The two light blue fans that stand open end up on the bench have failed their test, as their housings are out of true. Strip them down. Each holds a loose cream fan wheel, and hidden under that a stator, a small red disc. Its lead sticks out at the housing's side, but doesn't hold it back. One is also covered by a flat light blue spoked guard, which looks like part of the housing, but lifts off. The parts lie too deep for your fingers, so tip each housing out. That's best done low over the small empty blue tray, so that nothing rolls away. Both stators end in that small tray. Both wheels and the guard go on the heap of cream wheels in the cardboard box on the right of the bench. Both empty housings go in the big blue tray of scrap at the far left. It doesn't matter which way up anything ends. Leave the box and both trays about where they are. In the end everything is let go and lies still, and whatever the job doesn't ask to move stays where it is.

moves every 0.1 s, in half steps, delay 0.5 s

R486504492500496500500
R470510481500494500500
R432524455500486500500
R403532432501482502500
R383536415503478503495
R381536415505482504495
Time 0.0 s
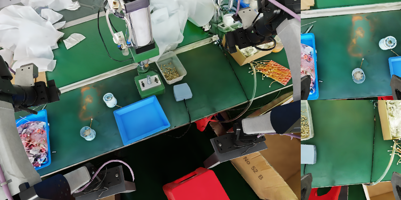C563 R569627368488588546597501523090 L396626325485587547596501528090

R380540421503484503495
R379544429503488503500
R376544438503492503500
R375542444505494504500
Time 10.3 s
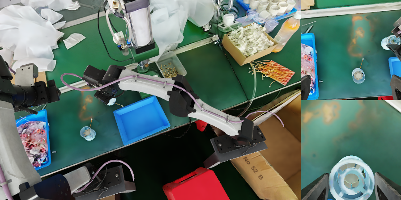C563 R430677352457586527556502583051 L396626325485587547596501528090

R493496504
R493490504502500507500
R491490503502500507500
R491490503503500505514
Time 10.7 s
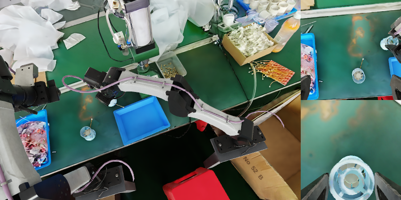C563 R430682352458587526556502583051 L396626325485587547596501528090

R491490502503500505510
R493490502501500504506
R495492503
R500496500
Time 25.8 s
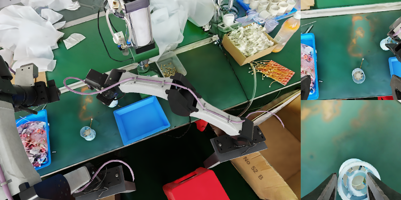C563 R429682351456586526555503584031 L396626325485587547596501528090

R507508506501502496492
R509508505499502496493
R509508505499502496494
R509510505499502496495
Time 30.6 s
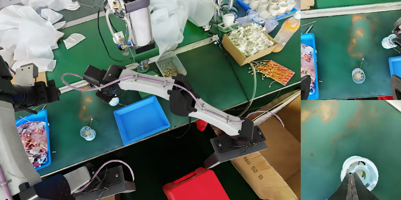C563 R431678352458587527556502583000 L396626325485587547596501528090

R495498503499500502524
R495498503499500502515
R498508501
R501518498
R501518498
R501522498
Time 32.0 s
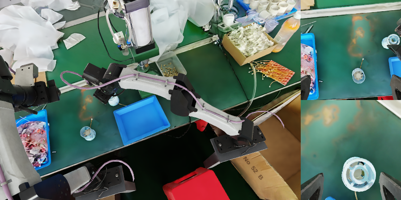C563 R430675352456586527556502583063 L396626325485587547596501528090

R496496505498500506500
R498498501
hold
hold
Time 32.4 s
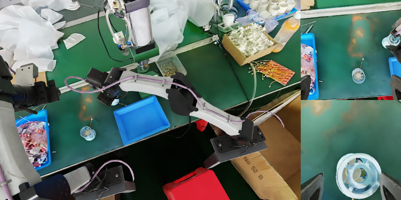C563 R432683353460587528556499583063 L396626325485587547596501528090

hold
hold
hold
hold
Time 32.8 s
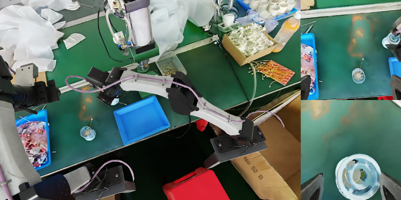C563 R432683354459587529556499583063 L396626325485587547596501528090

hold
hold
hold
hold
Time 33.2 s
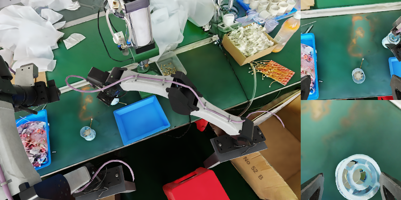C563 R431683355458586529556500583063 L396626325485587547596501528090

hold
hold
R502502499
hold
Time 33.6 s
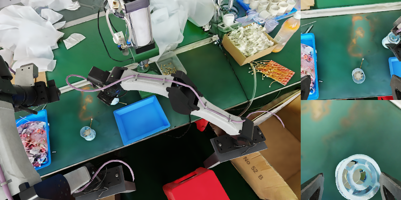C563 R432683355457586528556501583063 L396626325485587547596501528090

hold
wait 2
R498500499
R497500497
R495498494
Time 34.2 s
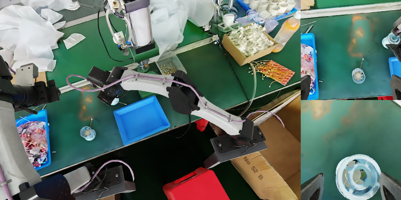C563 R432683354457586527556501583063 L396626325485587547596501528090

R493498494
R495494496
R496490499
R497488503
R496488507
R497490510
R499494512
R499500510504502501508
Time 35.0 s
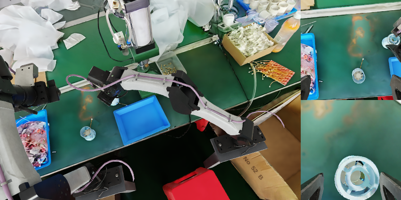C563 R432682354457587526555502583063 L396626325485587547596501528090

R498502508504502501508
R498502508
R495492509
R493488510505502504500
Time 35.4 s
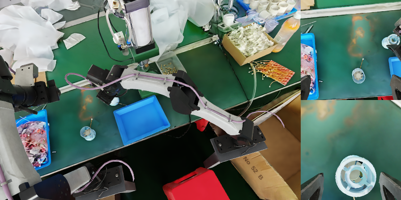C563 R432680354457587525555503583063 L396626325485587547596501528090

R491486510505502504500
R491486510505502504500
R493488508505502504500
R500502506
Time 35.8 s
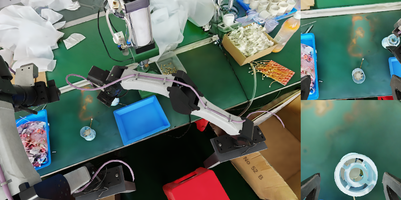C563 R433682353458588525555503583070 L396626325485587547596501528090

R503508505
R503508503
R502506501
R502506501
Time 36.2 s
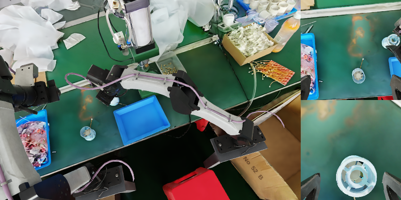C563 R432680354456586525555503583070 L396626325485587547596501528090

R502506499
R501506498
R501504498
hold
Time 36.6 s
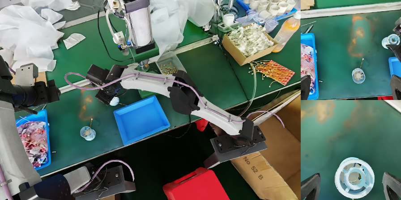C563 R431680354456586527556502583070 L396626325485587547596501528090

hold
R500502500
hold
R499506502
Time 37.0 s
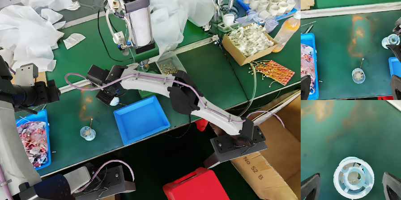C563 R432680354457586527556502583070 L396626325485587547596501528090

R501510502
R501512504
R503514505
R500504506
R500506506
R503502505
R503500505
R503500505
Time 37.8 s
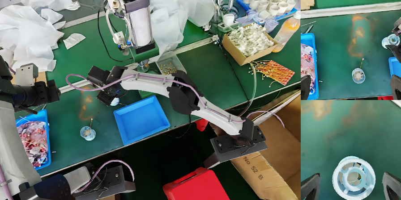C563 R432682354457586527556502583070 L396626325485587547596501528090

R500494506
R500490506
R501490504
R499492502
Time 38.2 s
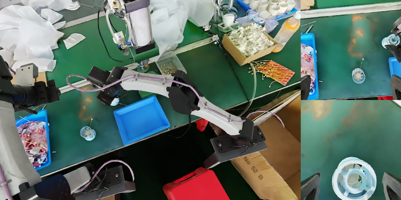C563 R432683354457586527556502583070 L396626325485587547596501528090

R498492499
R499492498
R499492498
R499492498
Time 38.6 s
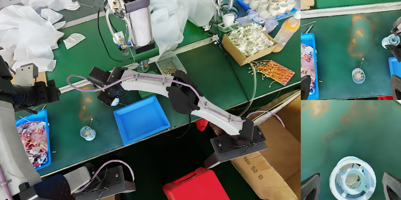C563 R432684355458587527556502583070 L396626325485587547596501528090

R499492498
R499492498
R499492498500500500487
R499492498500500500487
R499492498500500500493
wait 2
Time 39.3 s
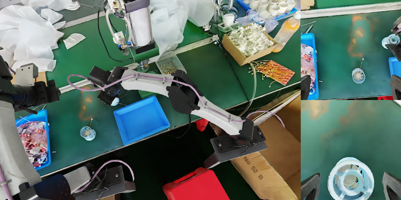C563 R432684355457586527556502583070 L396626325485587547596501528090

hold
hold
hold
R500504500
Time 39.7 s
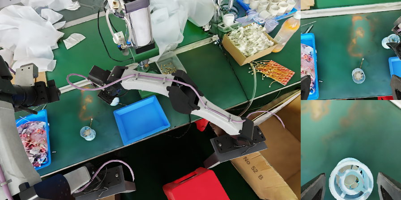C563 R432683355457586527556502583058 L396626325485587547596501528090

R500506500
R500506500
R500506500
R500506500
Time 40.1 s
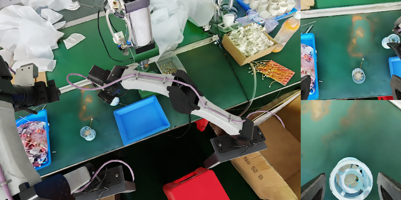C563 R432682355457586527556502583058 L396626325485587547596501528090

R500506500
R500506500
R501506502
R501506502
R500504500
R500504500
R500506500
R500508500
R500506500
R500508500
R502506501
R502508501
R502506501
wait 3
R500502500
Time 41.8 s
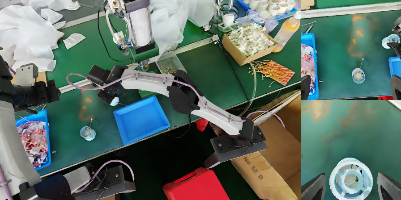C563 R432682355457586527556502583058 L396626325485587547596501528090

hold
hold
hold
hold
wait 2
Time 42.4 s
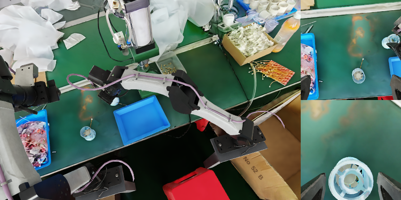C563 R432683355457586527556502583058 L396626325485587547596501528090

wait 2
R500498500500500500495
R500498500500500500495
R500498500499500502492
R500498500500500500492
R500498500500500500492
R498498499500500500492
R500498500500500500495
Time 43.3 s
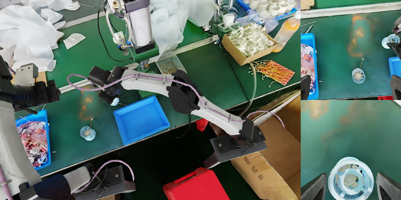C563 R432683355458586527556502583055 L396626325485587547596501528090

R500498500500500500495
R500488500500500500506
R501476498
R501466498
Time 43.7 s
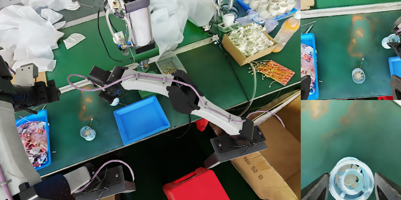C563 R432683355457586527556502583051 L396626325485587547596501528090

R502466499
R507484498
R509502497
R509516497498500493500
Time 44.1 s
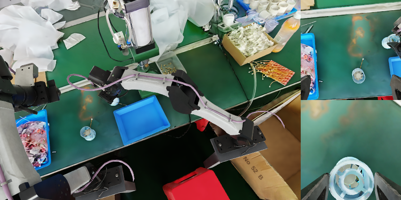C563 R432683355457586527556502583051 L396626325485587547596501528090

R507514498
R504512499
R504512499
R502512499
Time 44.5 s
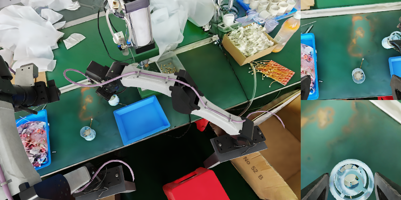C563 R431676355455585528556502583051 L396626325485587547596501528090

R502512499
R502510499
R502510501
R502510501
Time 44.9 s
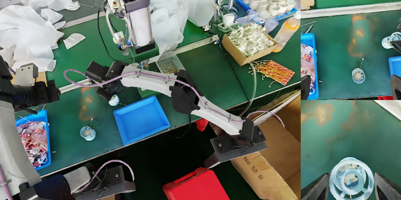C563 R432676355456586527556502583051 L396626325485587547596501528090

R502510501
R502510501
R500508500
R500508500
R500504500
hold
R500494500
R499494502
R499494502
R500494500
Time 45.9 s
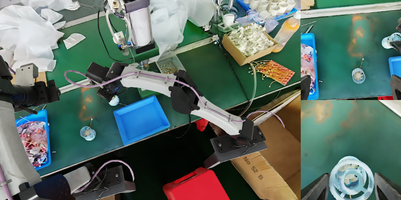C563 R432678355457586527556502583051 L396626325485587547596501528090

R498494499
R500494500
R499492502
R499492502
R498490501
R498490499
R506486487
R516480473
R542458442501504504500
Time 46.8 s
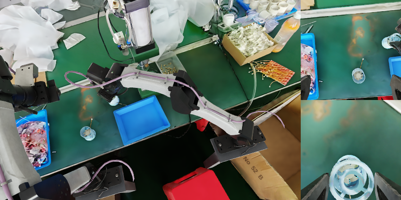C563 R433679355458587527556501583051 L396626325485587547596501528090

R551420413503506511500
R561398391504508516500
R558392388504510520500
R573408409505514518500
R588428428502518513500
